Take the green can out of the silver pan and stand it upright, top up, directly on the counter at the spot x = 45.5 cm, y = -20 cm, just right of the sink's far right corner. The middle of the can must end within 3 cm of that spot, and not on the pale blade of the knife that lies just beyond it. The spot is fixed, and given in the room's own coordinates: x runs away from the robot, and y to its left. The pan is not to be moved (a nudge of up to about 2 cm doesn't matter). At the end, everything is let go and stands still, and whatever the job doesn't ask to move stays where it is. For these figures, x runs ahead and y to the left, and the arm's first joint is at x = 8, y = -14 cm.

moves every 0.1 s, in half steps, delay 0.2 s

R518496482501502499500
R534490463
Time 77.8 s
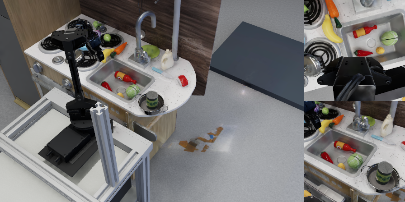C547 R446716509518598511437503578050

R540486449503502497500
R550482448506502497500
R548484449506500497500
R550486448507504496500
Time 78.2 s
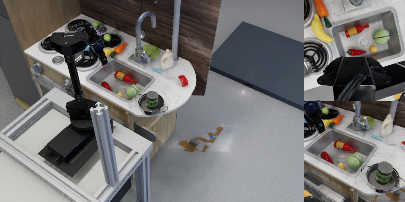C547 R452715500519598509439504579050

R547488445507502496500
R546488447504502496500
R547490445504502496500
R547492445507502496500
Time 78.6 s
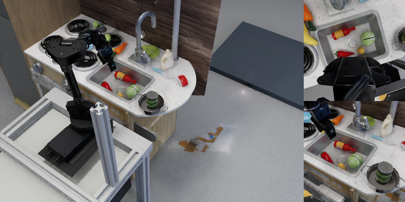C547 R462713490521597511441503581050

R547492445506504497500
R547494445506504497500
R546498444506506497500
R546500444504506496500
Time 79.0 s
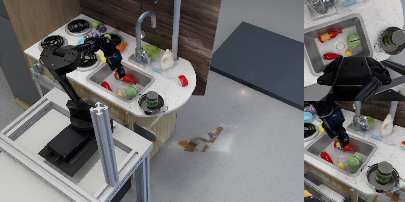C547 R472712479523596513442503582050

R547502445506504494500
R546506447506504497500
R541508451504506499500
R528504466503506497500
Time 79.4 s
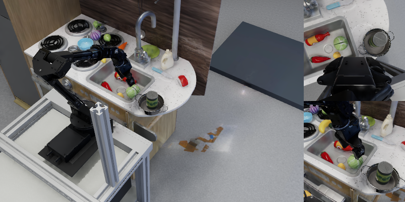C547 R481713468524596515444501583050

R524508476503504497500
R523512483
R521516482501502499500
R517516486
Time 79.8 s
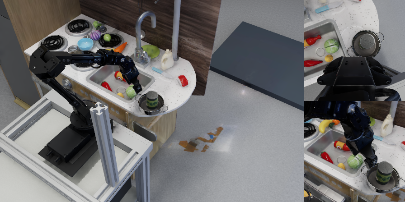C547 R487714463527595517446500584050

R513514490501500499500
R510512490
R509510492
R507510493
